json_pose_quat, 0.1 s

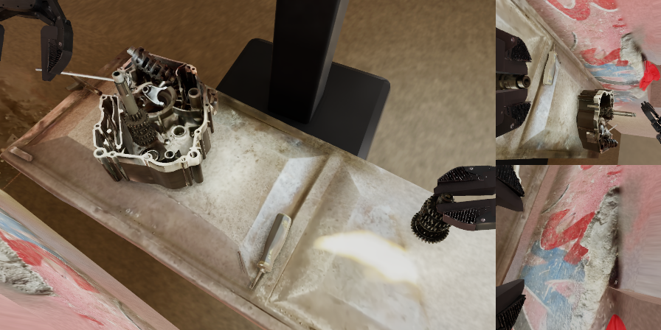R 371 -330 239, 77 22 -60, 29 -96 1, 82. L 253 362 180, 27 -87 -41, -95 -30 0, 18. Camera 579 182 653, -46 -22 -86, -42 91 0
{"right": {"position": [0.371, -0.330, 0.239], "rotation": [0.059, -0.884, -0.132, -0.445], "gripper": 0.082}, "left": {"position": [0.253, 0.362, 0.180], "rotation": [0.320, 0.677, -0.498, 0.438], "gripper": 0.018}}

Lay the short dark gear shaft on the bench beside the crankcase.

{"left": {"position": [0.253, 0.378, 0.157], "rotation": [0.291, 0.702, -0.510, 0.403], "gripper": 0.000}}
